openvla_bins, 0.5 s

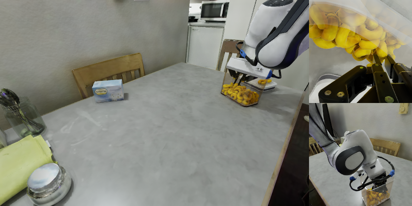R 394 -100 708, 12 55 83, -81 -43 40, 14. Camera 365, -3 -85 -53

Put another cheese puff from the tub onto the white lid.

127 121 124 128 128 128 43
